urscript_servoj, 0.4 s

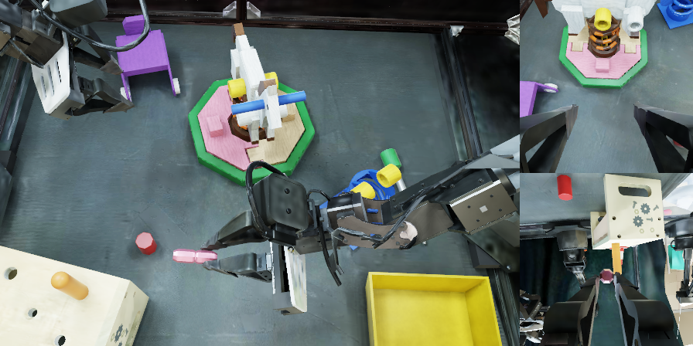R joints 20 1 34 51 -20 -37, -124 25 189, -7 92 -39, -100 -4 8, 14. L joints 18 -30 43 1 37 -2, 101 158 207, 20 -62 -76, -95 -31 1, 50. Camera -261 -11 699, 44 -4 -90, 1 -100 5
servoj([0.3423, 0.0250, 0.5880, 0.8853, -0.3416, -0.6540]) # right
rq_move(193) # right
servoj([0.3061, -0.5256, 0.7480, 0.0200, 0.6392, -0.0322]) # left
rq_move(41) # left

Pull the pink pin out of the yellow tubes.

servoj([0.3783, 0.1734, 0.6244, 0.9347, -0.5266, -0.5652]) # right
rq_move(255) # right
rq_move(39) # left
